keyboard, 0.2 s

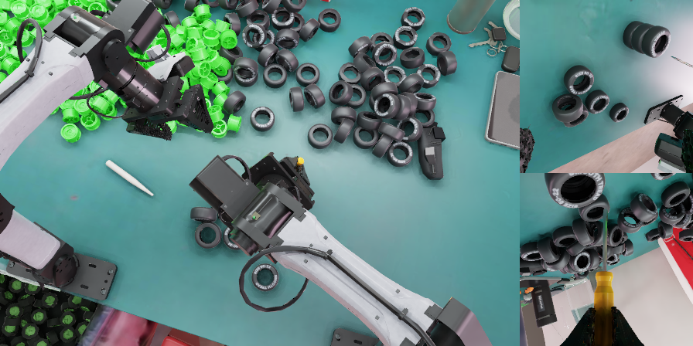R 58 757 243, 37 65 67, -65 -33 68, 12. L -123 754 305, 54 80 -26, 81 -57 -9, 94. Camera 936, 0 96 29, 100 0 0

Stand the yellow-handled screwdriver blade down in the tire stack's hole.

R> f5 w1 k1 l1 x12
